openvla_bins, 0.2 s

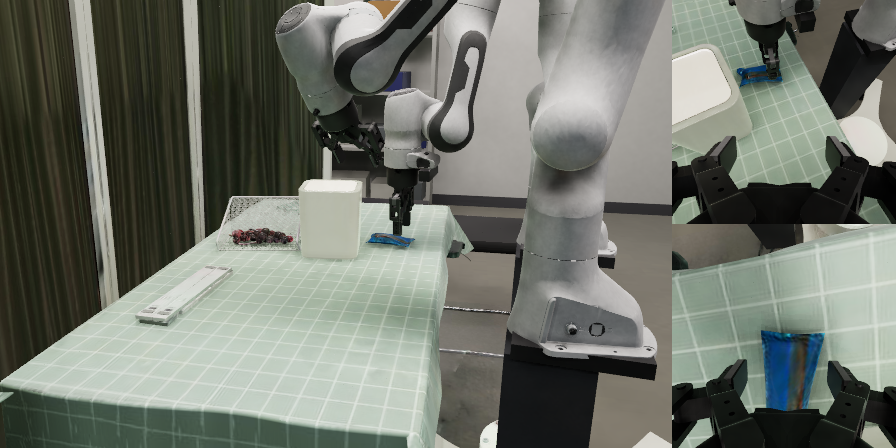R 164 5 1454, 3 94 33, -38 31 -87, 67. L 45 -131 1173, 35 62 70, 83 15 -54, 75. Camera 446, 0 -96 -27

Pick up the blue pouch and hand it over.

128 128 128 128 128 128 201 128 128 128 128 128 128 225
